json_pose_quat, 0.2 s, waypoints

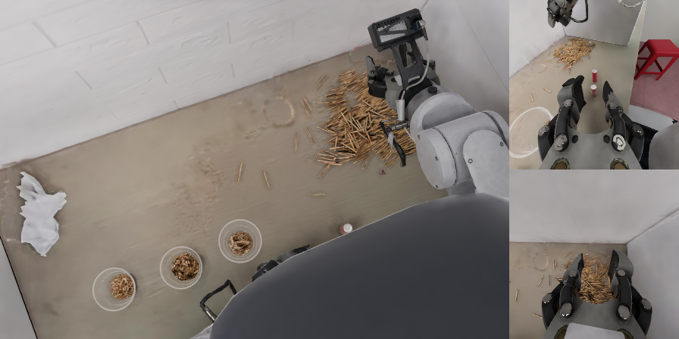R 427 -267 89, 77 -1 -64, -1 -100 0, 46. L 174 -52 84, 38 -89 -24, -92 -39 0, 30. Camera 192 35 1024, 15 -6 -99, -35 -94 0
{"right": {"position": [0.427, -0.267, 0.089], "rotation": [0.003, 0.906, -0.006, 0.423], "gripper": 0.046}, "left": {"position": [0.174, -0.052, 0.084], "rotation": [0.339, 0.657, -0.435, 0.514], "gripper": 0.030}}

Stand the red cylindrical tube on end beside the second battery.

{"right": {"position": [0.427, -0.267, 0.090], "rotation": [0.004, 0.906, -0.006, 0.423], "gripper": 0.045}, "left": {"position": [0.174, -0.051, 0.100], "rotation": [0.338, 0.657, -0.436, 0.513], "gripper": 0.031}}
